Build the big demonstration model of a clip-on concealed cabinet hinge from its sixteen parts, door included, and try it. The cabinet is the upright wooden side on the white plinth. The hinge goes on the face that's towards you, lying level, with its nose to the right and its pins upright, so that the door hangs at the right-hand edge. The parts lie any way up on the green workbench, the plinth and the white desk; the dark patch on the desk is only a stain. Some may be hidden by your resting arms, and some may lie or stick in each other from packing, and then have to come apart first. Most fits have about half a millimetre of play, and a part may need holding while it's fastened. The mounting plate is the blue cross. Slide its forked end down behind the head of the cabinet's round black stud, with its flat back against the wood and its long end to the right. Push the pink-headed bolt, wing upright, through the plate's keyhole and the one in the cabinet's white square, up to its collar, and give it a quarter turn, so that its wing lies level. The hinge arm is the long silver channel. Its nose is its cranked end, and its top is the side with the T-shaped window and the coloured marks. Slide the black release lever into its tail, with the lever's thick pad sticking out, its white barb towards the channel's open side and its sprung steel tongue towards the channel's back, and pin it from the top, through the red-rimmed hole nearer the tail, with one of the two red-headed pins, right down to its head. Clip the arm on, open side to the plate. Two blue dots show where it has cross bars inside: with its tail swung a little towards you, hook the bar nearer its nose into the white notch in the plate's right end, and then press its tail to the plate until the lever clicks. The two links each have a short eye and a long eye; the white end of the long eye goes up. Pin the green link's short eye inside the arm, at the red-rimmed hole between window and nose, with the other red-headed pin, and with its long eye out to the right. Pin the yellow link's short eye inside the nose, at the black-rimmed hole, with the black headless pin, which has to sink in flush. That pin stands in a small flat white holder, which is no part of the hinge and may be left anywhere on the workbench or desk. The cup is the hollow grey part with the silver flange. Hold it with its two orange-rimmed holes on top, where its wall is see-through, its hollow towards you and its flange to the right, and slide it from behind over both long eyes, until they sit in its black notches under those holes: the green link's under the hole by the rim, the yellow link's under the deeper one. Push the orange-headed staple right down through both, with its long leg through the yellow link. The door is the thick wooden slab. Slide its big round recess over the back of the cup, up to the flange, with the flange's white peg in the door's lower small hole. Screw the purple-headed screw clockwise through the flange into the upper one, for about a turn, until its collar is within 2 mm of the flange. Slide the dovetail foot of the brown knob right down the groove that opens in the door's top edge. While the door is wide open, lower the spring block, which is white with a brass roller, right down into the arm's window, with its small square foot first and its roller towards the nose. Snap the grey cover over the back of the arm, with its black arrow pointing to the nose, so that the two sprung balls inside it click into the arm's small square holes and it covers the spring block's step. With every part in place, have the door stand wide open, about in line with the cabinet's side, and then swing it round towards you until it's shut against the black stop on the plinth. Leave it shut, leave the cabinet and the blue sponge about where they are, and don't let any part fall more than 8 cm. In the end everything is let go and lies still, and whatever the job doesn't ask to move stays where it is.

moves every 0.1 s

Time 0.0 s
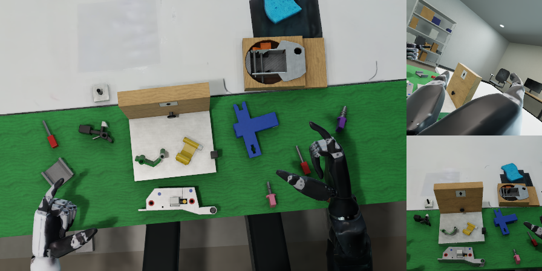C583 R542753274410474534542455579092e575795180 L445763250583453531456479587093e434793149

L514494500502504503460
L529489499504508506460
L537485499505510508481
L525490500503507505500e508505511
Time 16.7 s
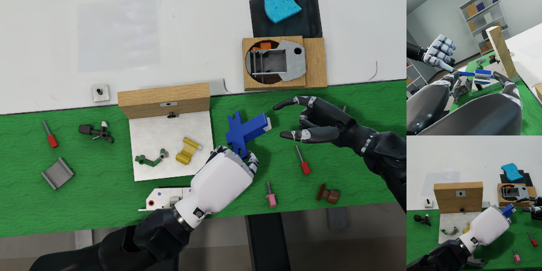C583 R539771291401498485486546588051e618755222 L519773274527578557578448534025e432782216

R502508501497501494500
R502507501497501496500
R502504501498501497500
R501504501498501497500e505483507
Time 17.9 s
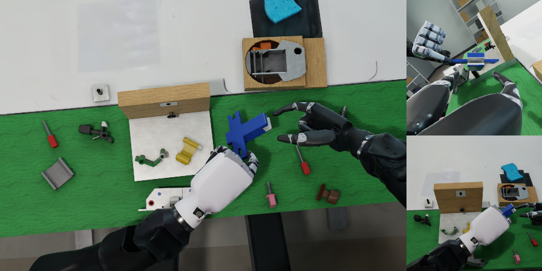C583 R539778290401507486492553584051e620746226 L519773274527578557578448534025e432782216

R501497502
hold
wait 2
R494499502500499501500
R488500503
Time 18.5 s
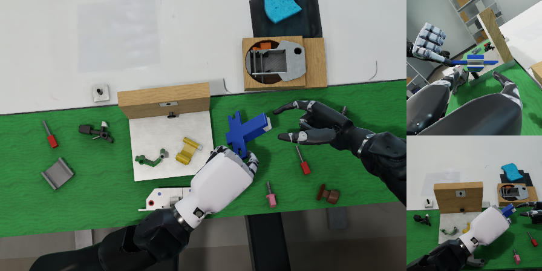C583 R539777291401507486492553585051e620746226 L519773274527578557578448534025e432782216

R484500501
R482501498e494492511
R484501496e496488511
R492494501
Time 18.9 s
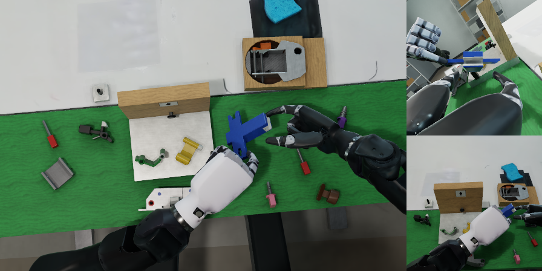C583 R533779290401506485491554583051e618745229 L519773274527578557578448534025e432782216

R494490505
R493497501
R491499499e497489509
R491501498e497487510
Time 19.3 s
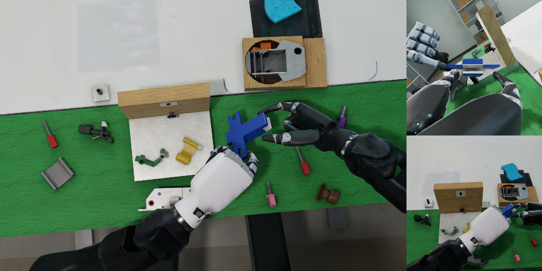C583 R531780290401506485491554583051e617742231 L519773274527578557578448534025e432782216

R492495501
R495490505
R498496501
hold
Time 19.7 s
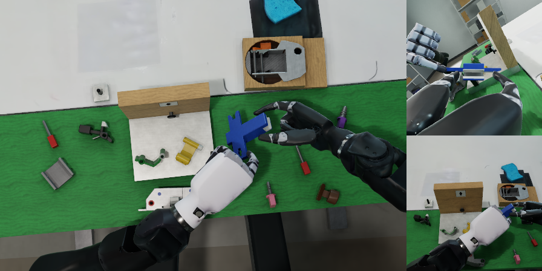C583 R530778291401506485491553584051e617741233 L519773274527578557578448534025e432782216

hold
R499500499499500501460
R499500499499500501460
R499500499500500500474
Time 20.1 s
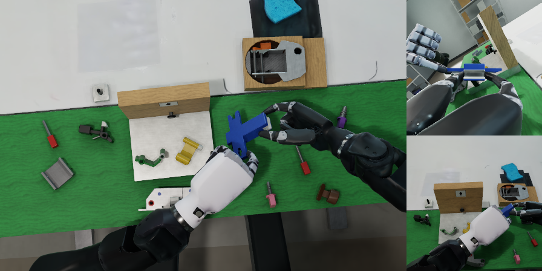C583 R530778290401506485490553584028e617741233 L519774274527578557578448534025e432782216

R499500500500500500477
R500501500500500500477
R500501500500500500477
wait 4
L500500500500500500521
L500500500500500500521
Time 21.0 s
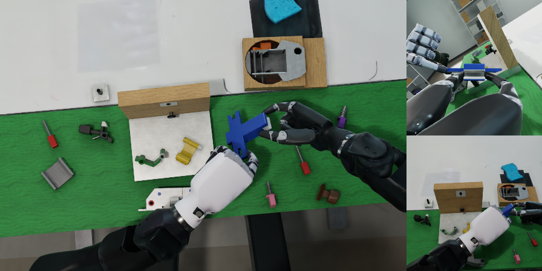C583 R530778290401506485491553584028e617741233 L519773274527578557578448535029e432782216

L500500500500500500516
hold
hold
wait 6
L497492493
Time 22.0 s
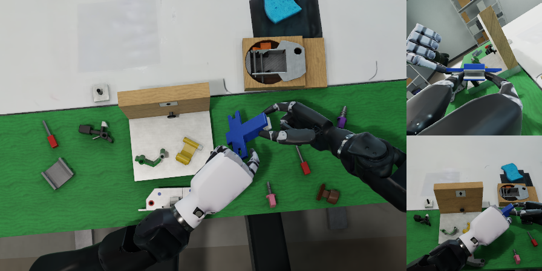C583 R530778290401506485491553584028e617741233 L519773274527578557578448535034e432782216

L495484487
L498483483501501502500
L501489484501502505500
L509502485504503511500
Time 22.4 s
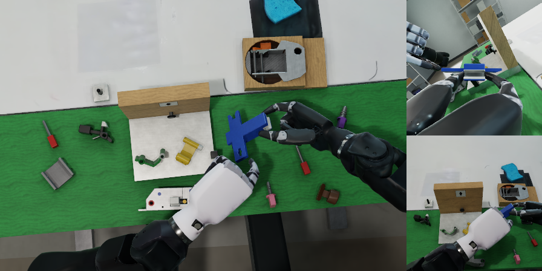C583 R530778290401506485491553584028e617741233 L518769269523578558581451534034e432781217

L516513484506503516500e517501507
L520521483506503518500e522504505
L521521483506503517500
L519521486508503516500
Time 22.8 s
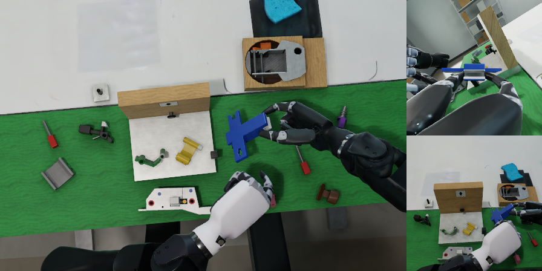C583 R530778290401506485491553584028e617741233 L524776264506575565591468528034e439782219

L518522487509503516500
L518524487509502516500
L518524487510502515500
L517522487510503513496
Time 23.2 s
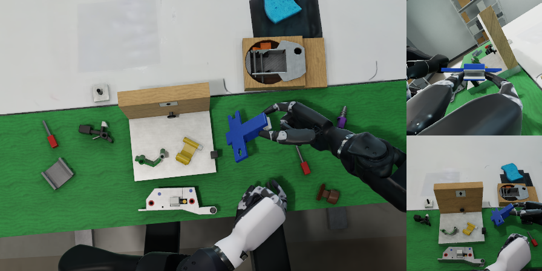C583 R530778290401506485491553584028e617741233 L531783260494564576596483522034e445783219

L514521487509503511500e512499504
L511518489507502509500e509497506
L507510494504501506500
L506506496504501504500
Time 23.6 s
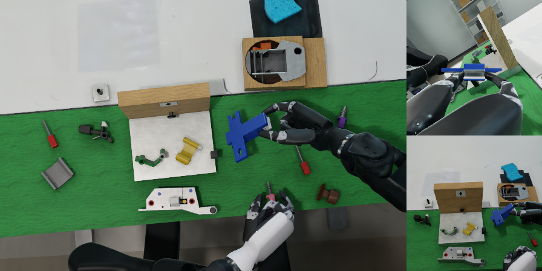C583 R530778290401506485491553584028e617741233 L534789256490557582598492518034e449783220

L505505497505501503500
L505508495504501504500
L505507495504501504500e504498504
L505507495504502503500e504497505
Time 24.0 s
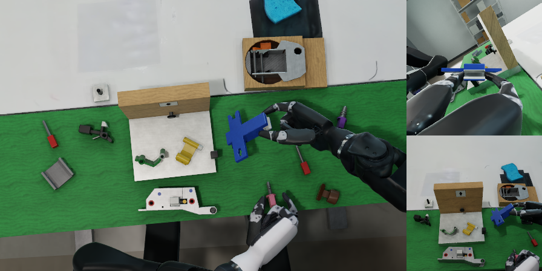C583 R530778290401506485491553584028e617741233 L536791255489551585598494517034e450783220

L505507496504502503500
L504505497504501503500
L502503498502500502500
L501502499
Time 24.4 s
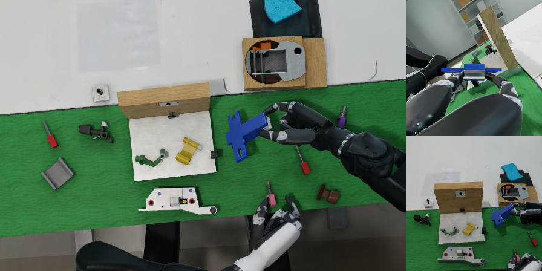C583 R530778290401506485491553584028e617741233 L538792254489548587599496515034e451783220

hold
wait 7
L500505499
L500510498
L500513498
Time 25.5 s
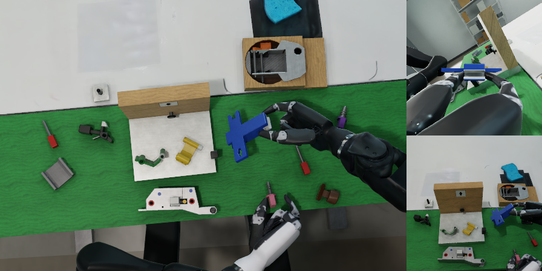C583 R530778290401506485491553584028e617741233 L538794254487547587599497516034e451784220

L500513498
L500511499
L500506499
L500506499
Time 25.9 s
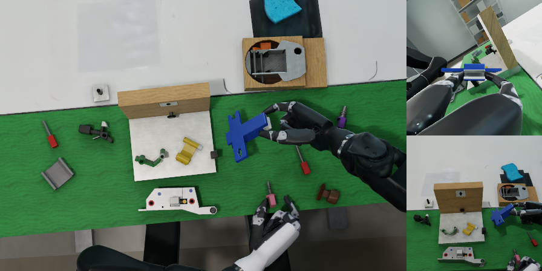C583 R530778290401506485491553584028e617741233 L538797253487547587599497516034e451785218

L500506499
L500509499
L500508500
L499505500
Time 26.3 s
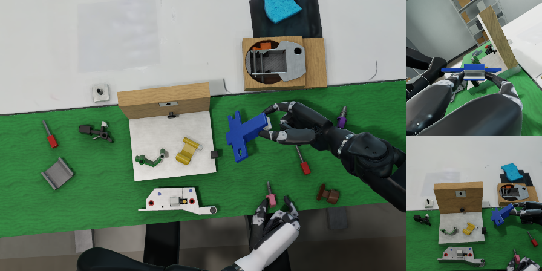C583 R530778290401506485491553584028e617741233 L538799253488547587599497516034e451785217

hold
hold
hold
hold
L500500499500500500466
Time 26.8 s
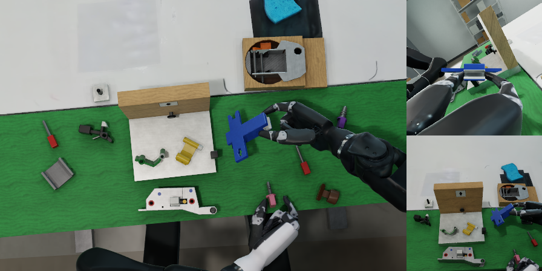C583 R530778290401506485491553584028e617741233 L538800253488547587599497516022e451785217

L500500499500500500466
L500500500500500500492
L501500500500500500495
L500500500500500500495
L500500500500500500495
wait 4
L500491500
L500483500
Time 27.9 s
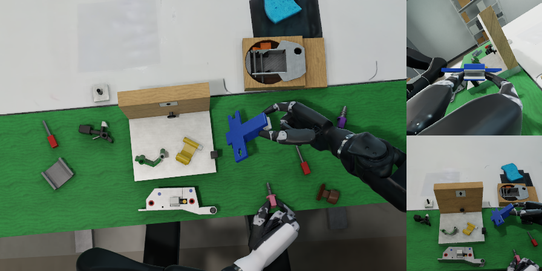C583 R530778290401506485491553584028e617741233 L538799253487547587599498515009e451785218

L501477500
L501474501
L501482501
L502490501
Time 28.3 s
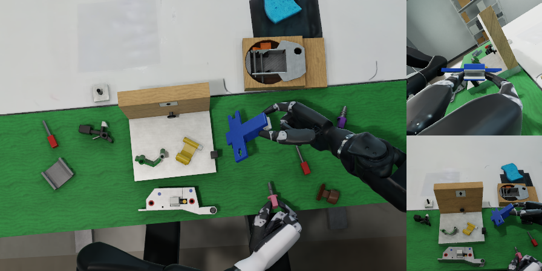C583 R530778290401506485491553584028e617741233 L538792253488547587599497515009e452784220

L500497501
L500498501
hold
hold
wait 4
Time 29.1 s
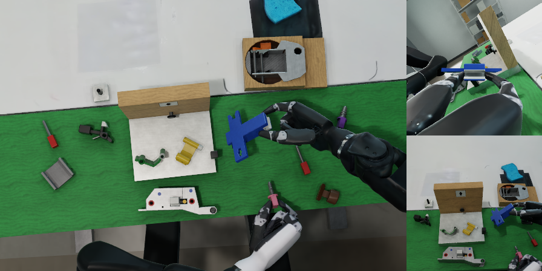C583 R530778290401506485491553584028e617741233 L538792253488547587599497515009e452783220

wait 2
R490479497502503505490
R480459495504507510490
R475447489503508514490
R477448486501508514490
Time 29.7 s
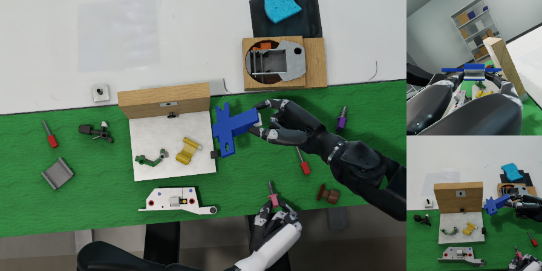C583 R523761290400493497493548587028e617741232 L538792253488547587599497516009e452783220

R481452481497509513490
R483453478494510513490
R486461476490508511490
R488468476487507510490
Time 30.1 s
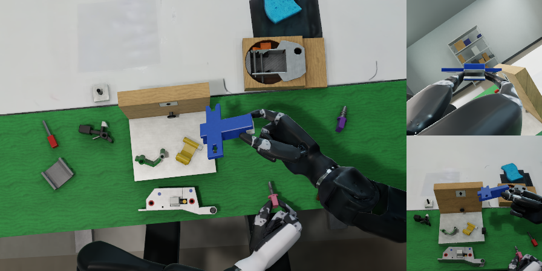C583 R519745284404478515499557582028e617742232 L538792253488547587599497516009e452783220

R491482477485506506490
R491489477484505505490
R491500481483504502490
R491505484483502501490
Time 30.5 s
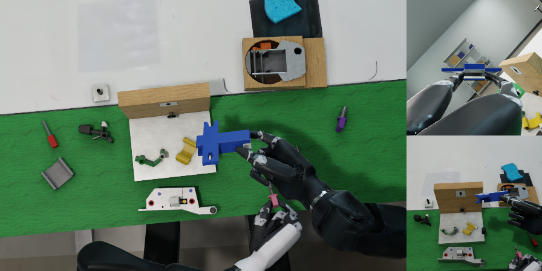C583 R517744277407479529504576565028e615742234 L538792253488547587599497516009e452783220

R489511489482501499490
R488514493482501498490
R485517499483501498490
R483519503483500499490
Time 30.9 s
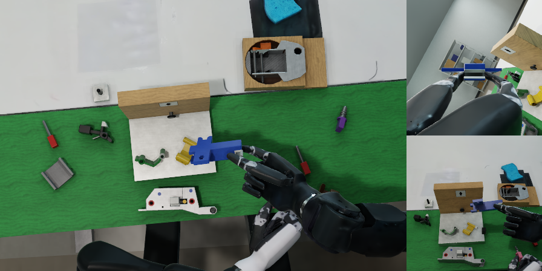C583 R513752275407491536507590543028e610742238 L538792253488547587599497516009e452783220

R480523510482501500490e481494517
R478524515482501501490e479492518
R484509513491501501490
R483506517493501503490
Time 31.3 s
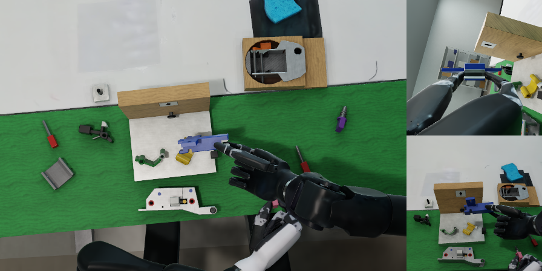C583 R508761280408499540508597522028e604741242 L538792253488547587599497516009e452783220

R480515517489500504490
R481517517489501504490e482499511
R483513515491501504490e484497510
R486507516494501503490
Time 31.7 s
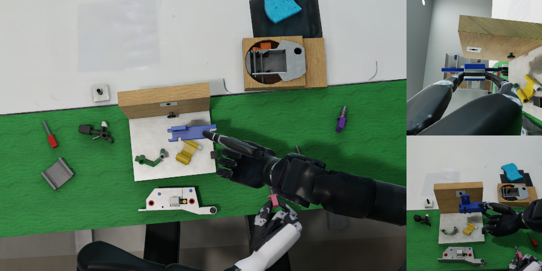C583 R503768287410501543504600508028e599741245 L538792253488547587599497516009e452783220

R488504517496501503490
R488505510496499503490
R489505507496499503490
R492502507
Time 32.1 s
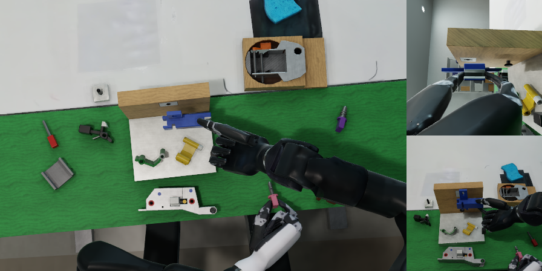C583 R501771292410501544502600502028e595742247 L538792253488547587599497516009e452783220

R494500506
R495499506
R495499506
R495499506
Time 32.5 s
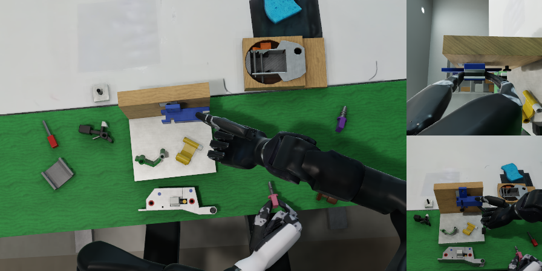C583 R500772295410501544502600502028e594742247 L538792253488547587599497516009e452783220

R495498504
R495498501
R496497498
R496497498
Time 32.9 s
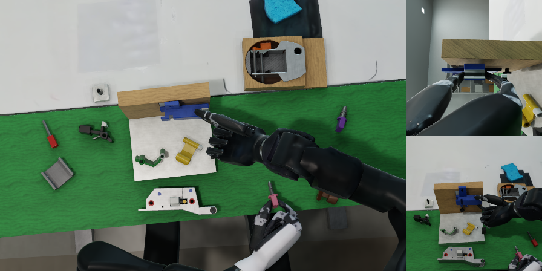C583 R500772296410501544502600502028e593742248 L538792253488547587599497516009e452783220

R497498498
R497498498
R497498498
R497498498
R497498498
R498498498
R499499499
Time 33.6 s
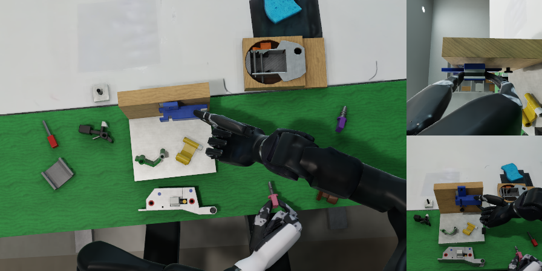C583 R499771295410500544501600502028e592742248 L538792253488547587599497516009e452783220

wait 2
R498499502
R497499505
R496499507499499500490
R496499507
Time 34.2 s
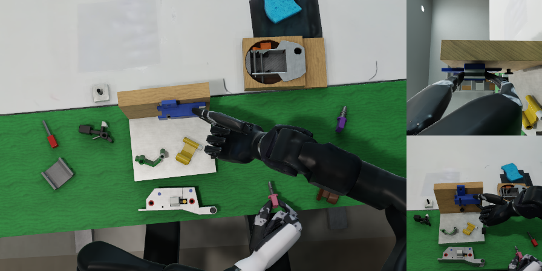C583 R498771296409500542501600501028e591742248 L538792253488547587599497516009e452783220

R498498506
R499498504
R500498503
R501498503
R501498503
R501499503
R501499503
R501498503
R501498503
R501499503
R501499503
R501498503
R501499503
R501499503
R501498503
R501499503
R501499503
R501498503
R501498503
R501499503
R501499503
R501498503
R501499503
R501499503
R501498503
R501501503
R501504503
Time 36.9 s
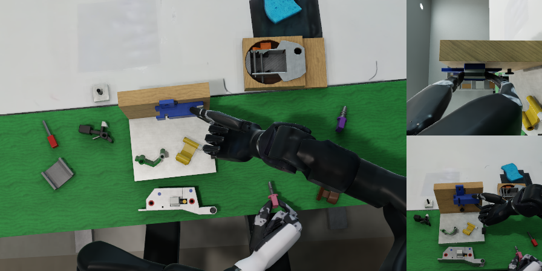C583 R497771297409500541501600501028e590742249 L538792253488547587599497516009e452783220

R501507502
R501509502
R502509502
R502510502
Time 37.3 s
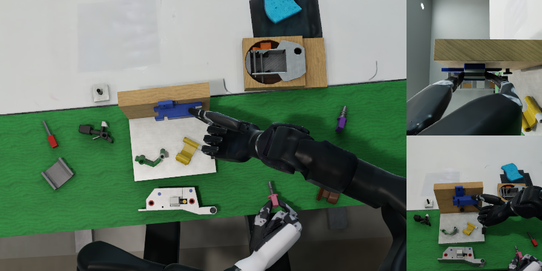C583 R497773297409500541500600501028e590743249 L538792253488547587599497516009e452783220

R503510502
R503511502
R503510502
R503510502
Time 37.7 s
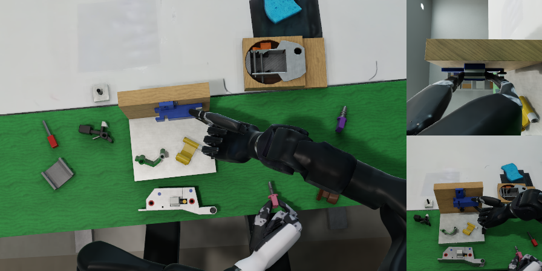C583 R497776297409500541500600501028e590744248 L538792253488547587599497516009e452783220

R502510502e498510496
R502511502e498511496
R502514501
R500500500500500500490
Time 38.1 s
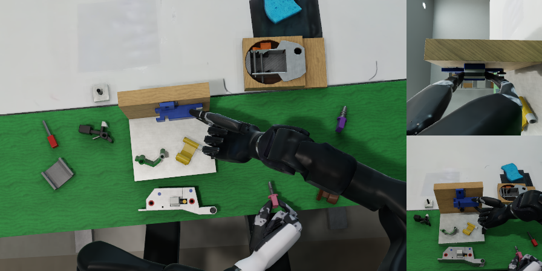C583 R497776297409498540499600502028e590746247 L538792253488547587599497516009e452783220

R500500500
hold
R501503500
R502506501
R502509501
R503511502
R503512502500502498490
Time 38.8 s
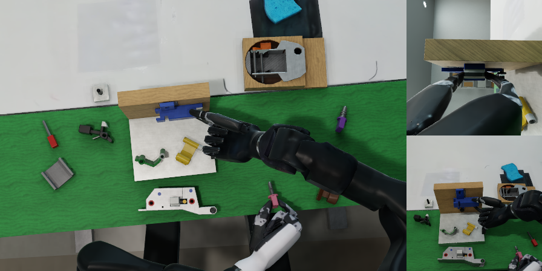C583 R497776297408497539498600503028e590746247 L538792253488547587599497516009e452783220

R500500500500500500490
hold
R501501500
R502502500
R503501500499501499490
R504501501499502498490
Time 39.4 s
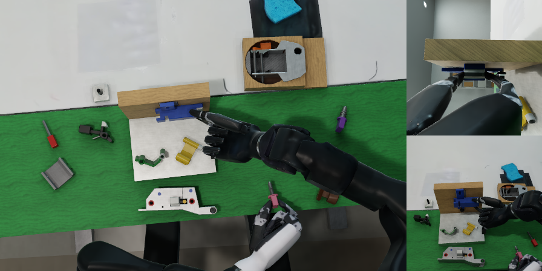C583 R497776296408498540498600502028e590746247 L538792253488547587599497516009e452783220

R505500502499503497490
R506499501499503497490
R504498501
R503499501
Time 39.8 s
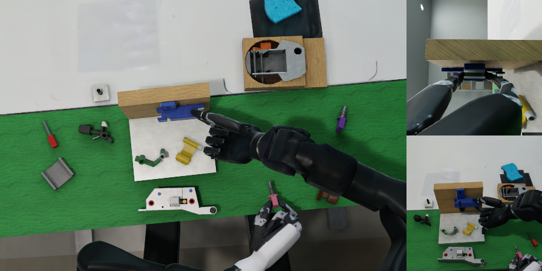C583 R498776296409500542501600501028e590746247 L538792253488547587599497516009e452783220

R503500502
R503500502
R502500501
R502501501
R503501502
R503500502
R503501501
R502501501
R503501502
R502501502
R502501501
R502501501
R502500501
R502501501
R503501502
R502501501
R502501501
R502501501
R503501502
R503501502
R502500501
R502500501
R502500501
R502503501
R502506501
R502509501
R501509501
R502510502
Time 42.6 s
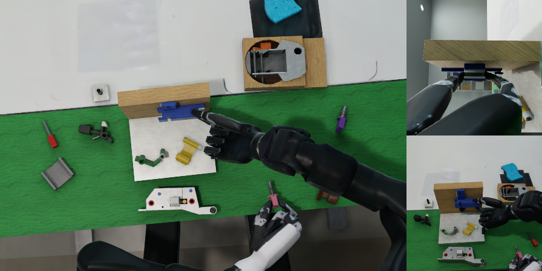C583 R498777297409500542500600501028e590746247 L538792253488547587599497516009e452783220

R503511502
R503511501
R503512502
R503512502
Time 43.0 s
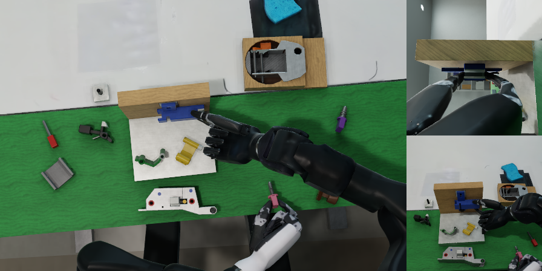C583 R498779296409499542500600501028e590747246 L538792253488547587599497516009e452783220

R502511502
R500500500500500500490
hold
hold
R501503500
R502503501
R502501501
R502501501
R502501501
R501502500
R501502500
R502502500
R502502500
R502502500
R502502501
R501502501
hold
R502501500
R502501500
R502502500
R502502501
R502502501
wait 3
L489487502502501499495
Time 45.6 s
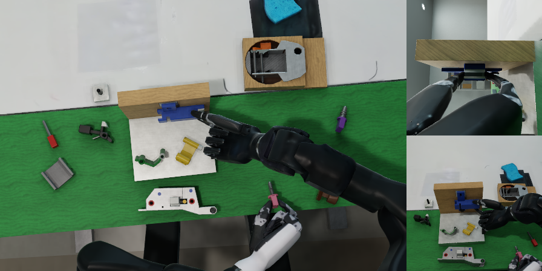C583 R498779297409499541499600502028e590748246 L537791253488547587599497515009e450783221

L479473503504503498495
L465466506505503498495
L456467509504503499495
L455474508
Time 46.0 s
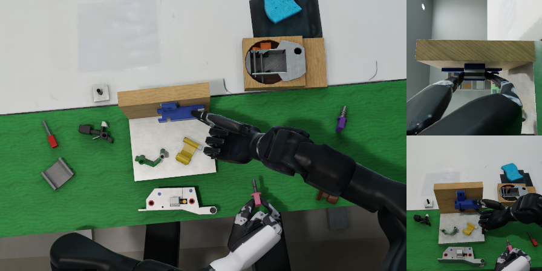C583 R498779297409499541499600502028e590748246 L526779254494544590599493510009e439777225

L458479507
L463484505
L464485503500499500495e464477504
L462485503499498500495e463476501
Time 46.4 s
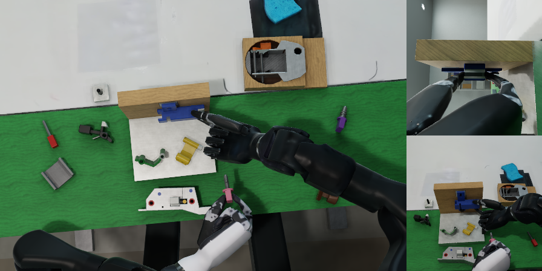C583 R498779297409499541499600502028e590748246 L512773255494544590599492510009e424770226

L463485502
L461488502501499499495
L460488503502499497495
L461490503502498498495
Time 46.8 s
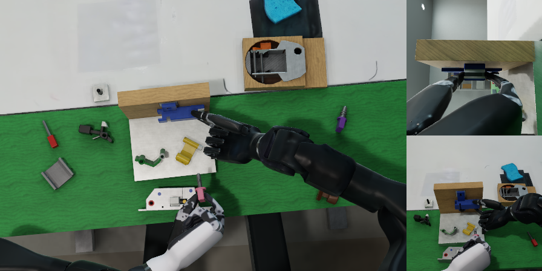C583 R498779297409499541499600502028e590748246 L499767256495543590599490510009e410761223

L467497509507501502495
L473502514513504505495
L477509527510503508495
L481513535505501510495
